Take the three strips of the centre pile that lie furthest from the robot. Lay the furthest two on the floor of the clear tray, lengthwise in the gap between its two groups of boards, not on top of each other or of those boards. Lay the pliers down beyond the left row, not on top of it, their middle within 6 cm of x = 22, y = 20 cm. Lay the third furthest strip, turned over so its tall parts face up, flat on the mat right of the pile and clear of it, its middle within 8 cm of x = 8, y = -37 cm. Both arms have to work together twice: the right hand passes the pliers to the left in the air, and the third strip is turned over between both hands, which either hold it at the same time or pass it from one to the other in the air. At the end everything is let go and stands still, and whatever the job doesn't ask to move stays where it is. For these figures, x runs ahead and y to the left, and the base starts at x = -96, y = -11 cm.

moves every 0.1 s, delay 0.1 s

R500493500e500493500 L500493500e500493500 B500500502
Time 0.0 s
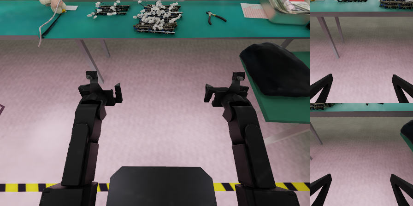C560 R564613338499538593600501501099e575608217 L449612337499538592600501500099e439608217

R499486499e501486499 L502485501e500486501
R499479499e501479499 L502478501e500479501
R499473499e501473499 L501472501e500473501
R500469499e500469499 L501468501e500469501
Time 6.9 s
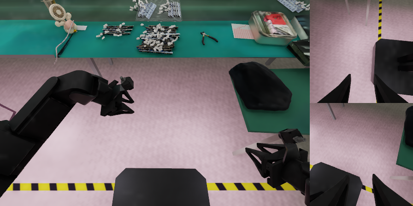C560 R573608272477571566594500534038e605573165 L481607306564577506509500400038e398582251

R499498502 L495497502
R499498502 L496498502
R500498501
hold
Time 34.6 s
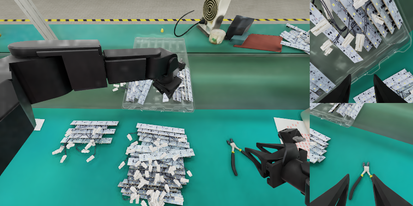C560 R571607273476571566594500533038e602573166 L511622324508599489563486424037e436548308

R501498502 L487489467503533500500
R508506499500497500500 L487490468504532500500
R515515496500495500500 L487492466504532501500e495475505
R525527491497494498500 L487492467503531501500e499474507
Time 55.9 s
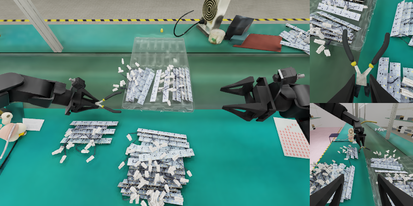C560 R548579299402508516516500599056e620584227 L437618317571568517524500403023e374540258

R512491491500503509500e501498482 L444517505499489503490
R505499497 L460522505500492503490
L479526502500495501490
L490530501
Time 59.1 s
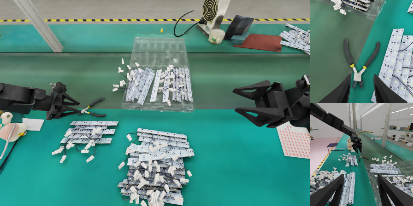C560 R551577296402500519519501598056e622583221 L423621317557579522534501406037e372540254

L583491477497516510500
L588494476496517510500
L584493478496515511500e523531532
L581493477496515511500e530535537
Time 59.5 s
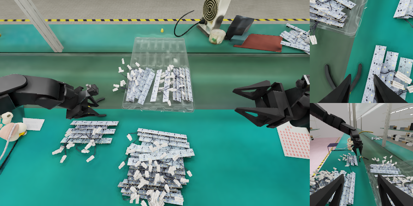C560 R551577296402500519519501598056e622583221 L449621309540591508518501402037e378545262

L581494477496515511500
L579494477496515512500
L578494477496515512500
L576495476496515512500
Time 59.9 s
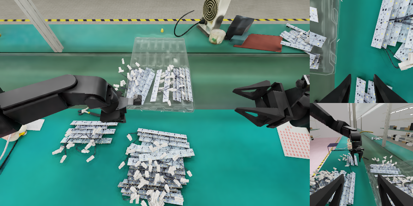C560 R551577296402500519519501598056e622583221 L474620302522598499504498400037e392557276

L573497477495514512500
L570497478495513513500
L549508487497509510500e563495540
L530518493498507506500e543487528
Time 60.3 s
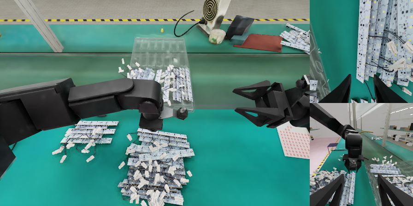C560 R551577296402500519519501598056e622583221 L506620292505599490486491401037e420566293

L502526501500503507500
L498529502499500504500
L499518500e507495505
L499510496e505494505
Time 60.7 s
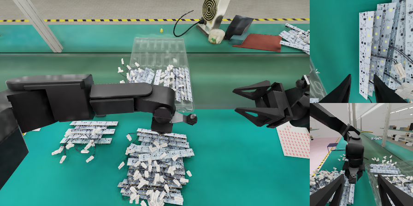C560 R551577296402500519519501598056e622583221 L506628293500600490486490402037e428564298

L499502497
L501497502
L501497501
L501498501
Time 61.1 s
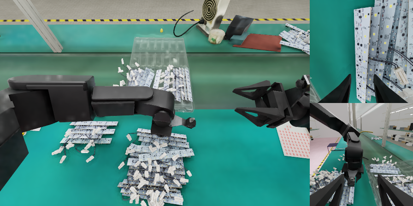C560 R551577296402500519519501598056e622583221 L505630292499599489485489402037e429564299

hold
hold
hold
hold
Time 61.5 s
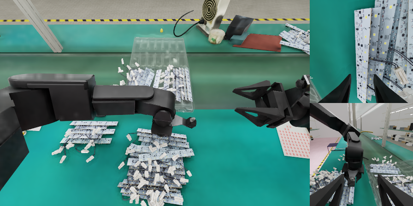C560 R551577296402500519519501598056e622583221 L505630292498599489485489402037e429563299

hold
L500501500
L500504499
L499507499e505488508
L499508499e507485510
L497506502
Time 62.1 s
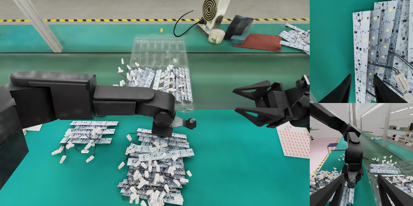C560 R551577296402500519519501598056e622583221 L505632292499599489484489402037e430562301

L499506502
L499505498e503495503
L499503499e503494503
hold
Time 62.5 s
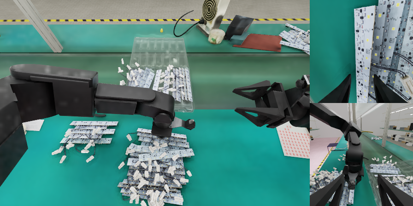C560 R551577296402500519519501598056e622583221 L505634292499599489485489402037e432559302

hold
hold
hold
L500502502
L500504505
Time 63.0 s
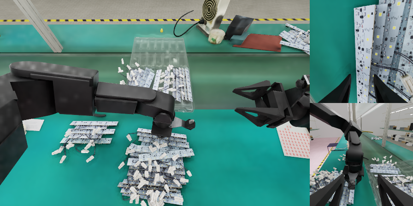C560 R551577296402500519519501598056e622583221 L505634293499599489485489402037e432558303

L500505507
L500505508e507490506
L499505507e507489507
L498505508
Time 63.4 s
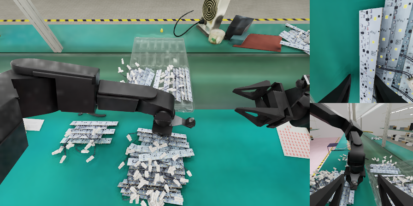C560 R551577296402500519519501598056e622583221 L506635295499599489484489402037e434557304

L500504507
L499504506
L498503505
L498503504
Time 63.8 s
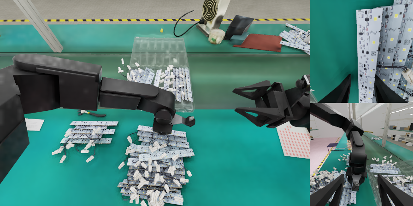C560 R551577296402500519519501598056e622583221 L506636296499599489483489402037e435556305

L498503504
L498503503
L498503503
L497503503
L497503503501498501495
L497503504501498501495
L497503503500499501492e501496502
L497502502500500501492e501496502
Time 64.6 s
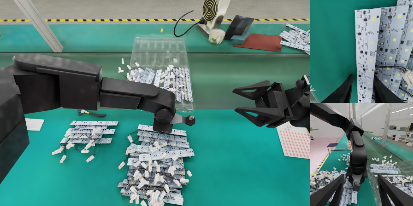C560 R551577296402500519519501598056e622583221 L507636297500599489485490402030e436555305

L497502500500500501492
L497502499500499501492
L498501500500500500492
L498501499500500500495
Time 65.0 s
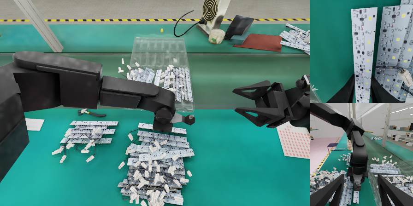C560 R551577296402500519519501598056e622583221 L507636298499599490485490402024e436555306

L498500500500500500495
L498500499500500500506
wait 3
L500490499
L500479499
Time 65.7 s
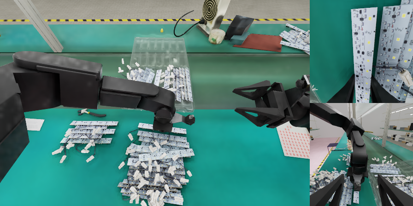C560 R551577296402500519519501598056e622583221 L506636298499599490485490402024e435554306

L500461500
L502445503
L509443508503498485500e474466504
L515448506504496473500e461477494
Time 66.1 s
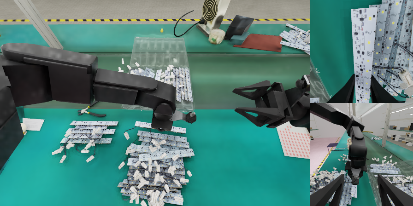C560 R551577296402500519519501598056e622582221 L508622297505599489485490402024e430549306

Re505494500 L507460503503494471500
Re506493500 L510466504503493469500
R500502498 L511472499501494470500
L511473499502494470500
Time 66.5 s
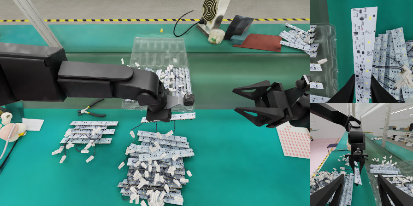C560 R551577297402500519519501598056e623582221 L512611299545589495492498400024e415547300

L509471502503494470500
L508471502502494470500
L508472503502494470500e475522469
L508472503503493470500e480525469
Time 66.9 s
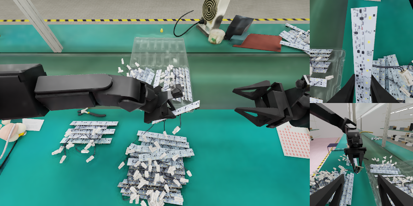C560 R551577296402500519519500598056e623581221 L516601299579562502500503400024e404554290

R489499502e502497505 L508473503502492470500
R477500504e497503510 L507472504502493471500
R467498502 L507472506503493471500
R464494506 L506475507503493472500
